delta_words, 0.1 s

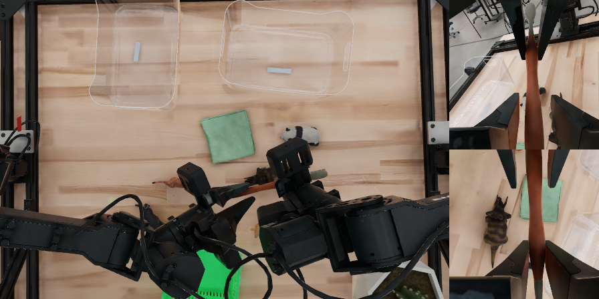R 88 663 -34, -34 90 26, -33 -38 87, 12. L 28 678 -53, 82 34 47, 34 37 -86, 25. Camera 870, -1 100 4, 100 1 0

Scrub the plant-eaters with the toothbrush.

R right 0 tipaway 0 close 12 L right 10 down 3 away 6 tipaway 0 close 3
